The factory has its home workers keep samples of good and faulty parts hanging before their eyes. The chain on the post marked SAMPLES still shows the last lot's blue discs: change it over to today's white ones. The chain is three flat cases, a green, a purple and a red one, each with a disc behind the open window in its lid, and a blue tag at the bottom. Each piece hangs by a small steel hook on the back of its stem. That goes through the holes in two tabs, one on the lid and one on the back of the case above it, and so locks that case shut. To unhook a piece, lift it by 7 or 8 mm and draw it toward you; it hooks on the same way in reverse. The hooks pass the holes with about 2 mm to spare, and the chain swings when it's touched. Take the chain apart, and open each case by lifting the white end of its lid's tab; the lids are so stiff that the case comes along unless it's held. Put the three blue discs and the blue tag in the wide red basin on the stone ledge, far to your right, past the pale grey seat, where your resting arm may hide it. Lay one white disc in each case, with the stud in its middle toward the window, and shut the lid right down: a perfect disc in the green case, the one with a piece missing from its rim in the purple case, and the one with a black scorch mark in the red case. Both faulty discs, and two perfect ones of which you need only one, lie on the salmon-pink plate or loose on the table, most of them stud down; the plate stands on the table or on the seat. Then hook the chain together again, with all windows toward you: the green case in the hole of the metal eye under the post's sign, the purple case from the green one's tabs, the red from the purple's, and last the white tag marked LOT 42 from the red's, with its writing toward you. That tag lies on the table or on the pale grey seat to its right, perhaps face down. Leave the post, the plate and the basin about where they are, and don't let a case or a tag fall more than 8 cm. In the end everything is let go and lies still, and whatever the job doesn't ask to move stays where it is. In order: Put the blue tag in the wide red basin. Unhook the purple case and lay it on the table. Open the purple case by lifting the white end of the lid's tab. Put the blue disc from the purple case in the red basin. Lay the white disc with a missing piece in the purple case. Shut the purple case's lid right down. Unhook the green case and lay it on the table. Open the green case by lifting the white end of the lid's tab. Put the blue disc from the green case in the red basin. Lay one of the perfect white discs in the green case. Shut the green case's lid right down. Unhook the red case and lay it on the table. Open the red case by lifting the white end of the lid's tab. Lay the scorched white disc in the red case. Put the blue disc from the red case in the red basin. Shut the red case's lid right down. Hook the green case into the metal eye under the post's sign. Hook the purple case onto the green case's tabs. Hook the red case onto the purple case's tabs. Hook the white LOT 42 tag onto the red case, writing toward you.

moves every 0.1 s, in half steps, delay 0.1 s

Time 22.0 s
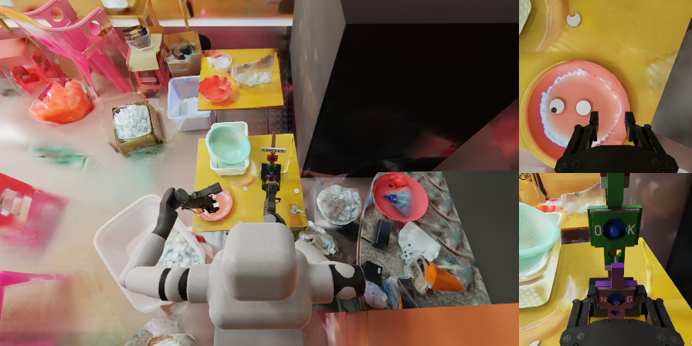C564 R515823402506518598600500494048e561779283 L449829366547585523543500410033e395760275

R500500494
R500502494
R500500492
R498498492e514498503
R498498494e512498505
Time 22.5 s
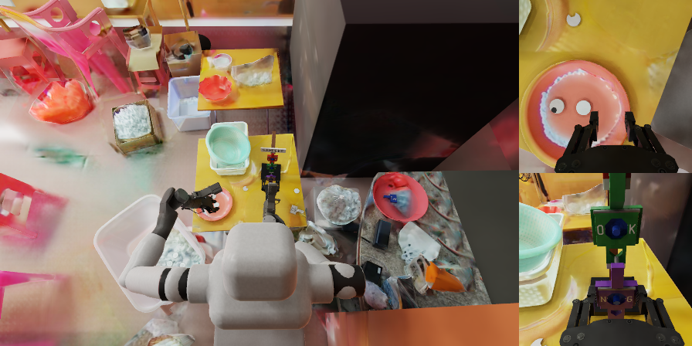C564 R515823401506518598600500494048e562779282 L449829366547585523543500410033e395760275

R498496500
R498496502
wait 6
R499500478
R498500456
R495506450500484494490
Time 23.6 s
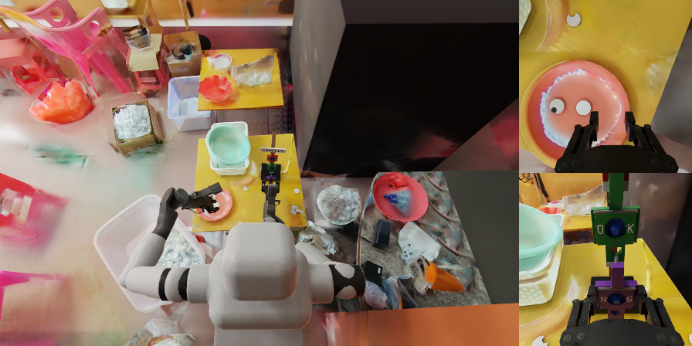C564 R515822398506517598600500494048e566779281 L449829366547585523543500410033e395760275

R496510456499468488490
R504512466501456482490
R500512472503450478490
R505512476503448478490
R503510478503448478490
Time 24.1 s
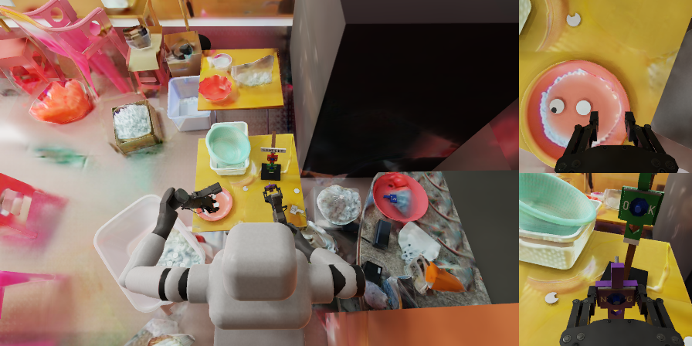C564 R514826388474518595595486529048e583776277 L449829366547585523543500410033e395760275

R503508478503450478490
R503508478503450478490e551468515
R503506480503448478490e541470518
R507508482503450478490
R513506485500458470490
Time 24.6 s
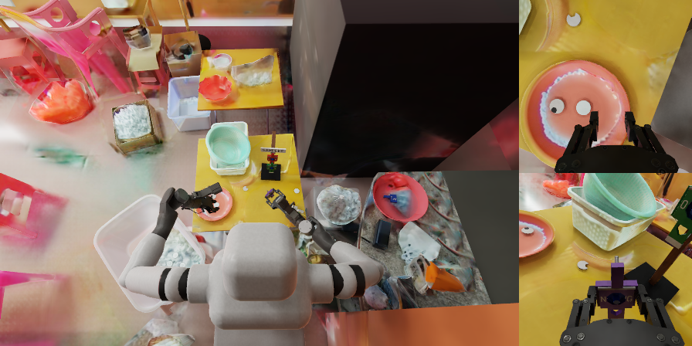C564 R514829381433526570562467572048e599766283 L449829366547585523543500410033e395760275

R509510479496462462490
R501504478496462460490
R499500478496462460490
R501500478496464460490
R503500480496464458490
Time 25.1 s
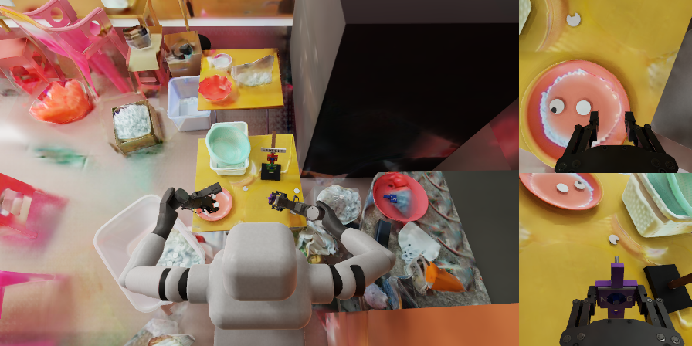C564 R515832374429556542518457588048e606757292 L449829366547585523543500410033e395760275

R501502478496462458490
R501502480496462460490
R501508478494472456490
R501510478493482452490e472494542
R494512472491488450490e462502544
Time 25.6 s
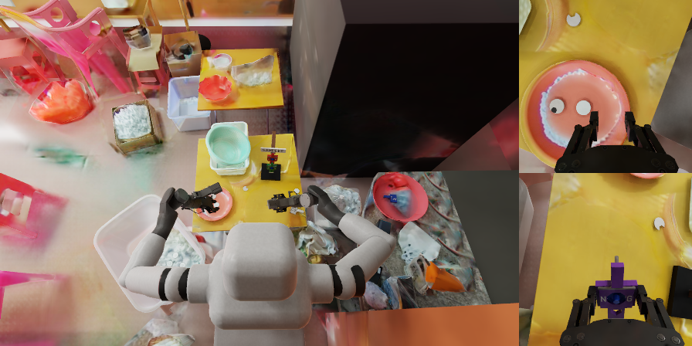C564 R518836368451585520476465590048e603751304 L449829366547585523543500410033e395760275

R494516472491492448490
R494518472493492446504
R498520472493492446500
R499522476491494448490
R501524482493494450490
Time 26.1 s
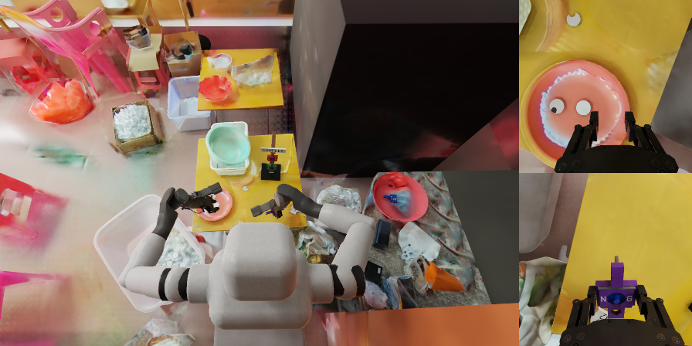C564 R519841361492599511460487591048e590751316 L449829366547585523543500410033e395760275

R501532486496494464490
R503542488497496478504
R506550494497500490500
R502554494500502496490e472510500
R502544494e480504503
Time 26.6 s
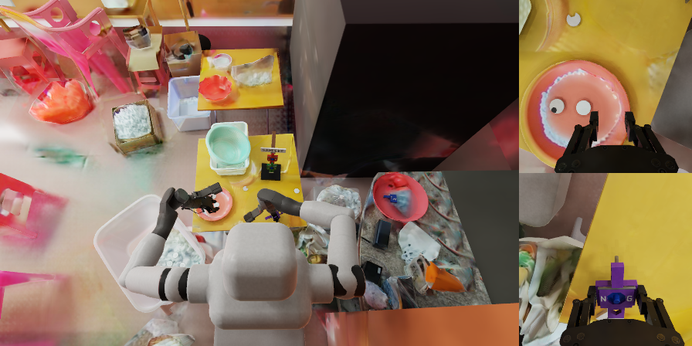C564 R519850358514599508456499590048e574751322 L449829366547585523543500410033e395760275

R502528500500500498504
R500516502
R498514498500500500490
R496508496
R498504496500500502504
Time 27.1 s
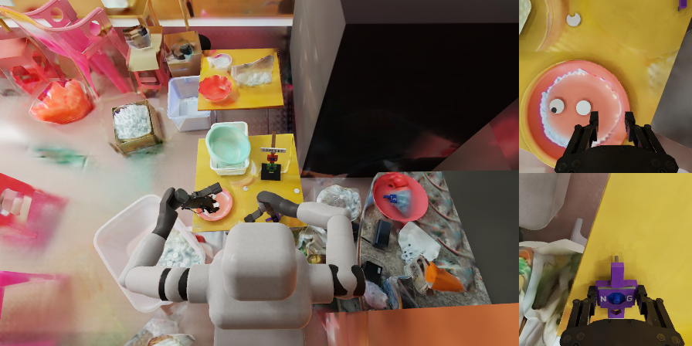C564 R520856358515598508456499590048e571752322 L449829366547585523543500410033e395760275

R498502498
R498502496498500500490
R496500498
R496500498500500500504
hold
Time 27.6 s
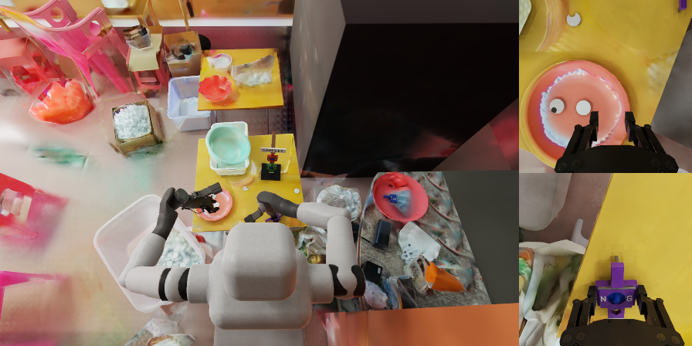C564 R520856358515599508456500590048e571752322 L449829366547585523543500410032e395760275

R498500498500500500490
hold
R496500498500500500504
hold
R498500498500500500490
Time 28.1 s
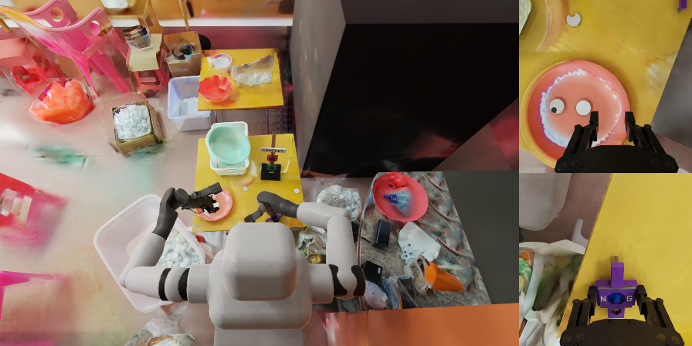C564 R520856358515599508456500590048e571753322 L449829366547585523543500410032e395760275

hold
R498500498500500500504
R500500498500500500514
R500500498500500500513
R500500500500500500510
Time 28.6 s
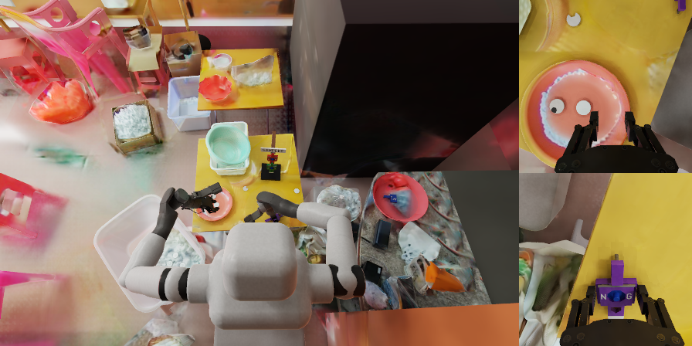C564 R520856358515599508456500590058e571752322 L449829366547585523543500410032e395760275

hold
hold
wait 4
R498484498 L524502493500500498500
R498466498 L545506485502500496500
R500464502 L583512471504502492500
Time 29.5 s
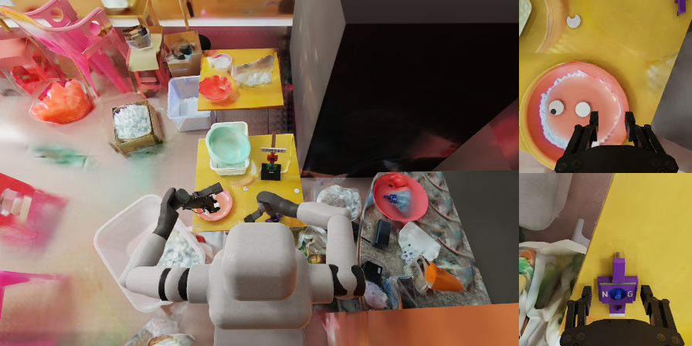C564 R520853358515599507457500590060e573751322 L453830365548585524544500410032e397762274

R504472504 L604518462505502490500
R510484505495500510500 L618524455505504486500
R512490505491500521500e546482497 L618530455503504486500
R525492515486502533500e567484486 L616538457503502486500
R533494518480500541500 L616542459505500486500
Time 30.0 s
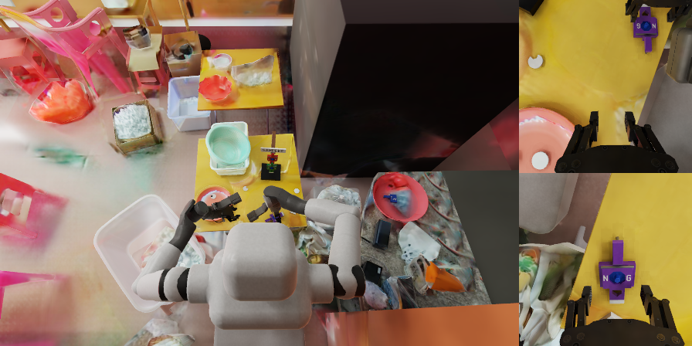C564 R522849358504600502456500590060e580748323 L477835357556578527542501409032e405769269

R543496526478504545500 L598546462503498488500
R543498524478504545500 L586544465501498488500
R537500520482504537500 L565536474502498492500
R533502516486504529500 L549528479502500494500
R521502509491502519500 L535526490
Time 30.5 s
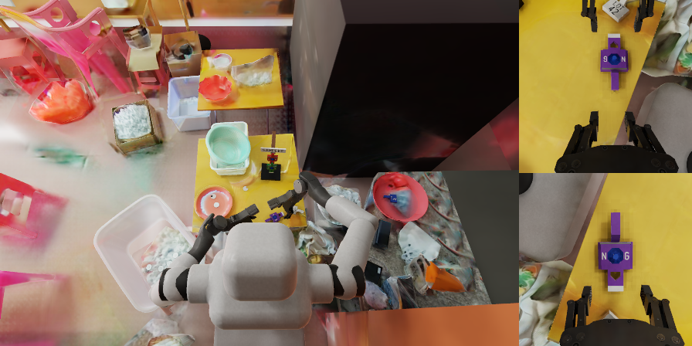C564 R530848363467593484455500589060e591747317 L499844351563572531544500410032e417776264

R514502507495502510500 L528530496
R502500502496502506500 L522526505
L518524507
L510514505
R496500498 L504504502
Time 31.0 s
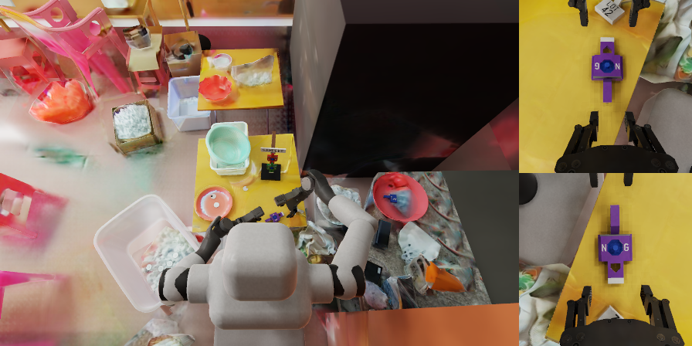C564 R533848364460590481456500590060e591748317 L505851351563571531544500410032e423778266

R496500498 L500500502
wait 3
R492512496 L513512509
R488524497500498498500 L523520517502502498500
R492524494 L523516515
R498520496 L517516513
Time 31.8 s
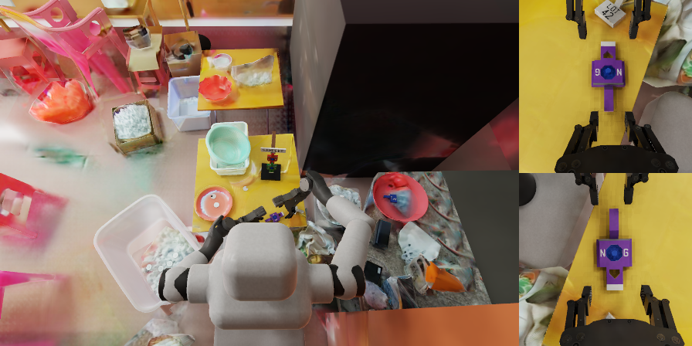C564 R530851364460590481456500590060e589750317 L508854353564570531543500410032e426779268

R502518498 L519512511
R500516498 L517510509500500498500
R502512498 L512506507
R504512498 L510506505
R504512500 L512504505
